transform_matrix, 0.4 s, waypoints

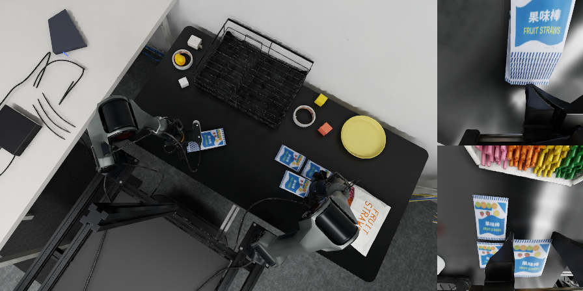R 259 -389 54, -3 1 -100, -100 -6 3, 72. L 191 139 18, 5 -6 -100, -79 -61 0, 0. Camera 54 -104 1081, 18 11 -98, 48 -88 0
right matrix: 0.060 -0.998 -0.027 0.259 -0.998 -0.060 0.011 -0.389 -0.012 0.026 -1.000 0.054; gripper: 0.072
left matrix: 0.608 -0.793 0.051 0.191 -0.790 -0.610 -0.060 0.139 0.079 -0.004 -0.997 0.018; gripper: 0.000

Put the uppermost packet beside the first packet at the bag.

right matrix: -0.004 -1.000 -0.016 0.261 -1.000 0.003 0.009 -0.440 -0.009 0.016 -1.000 0.043; gripper: 0.066
left matrix: 0.606 -0.794 0.053 0.192 -0.791 -0.609 -0.060 0.138 0.080 -0.005 -0.997 0.016
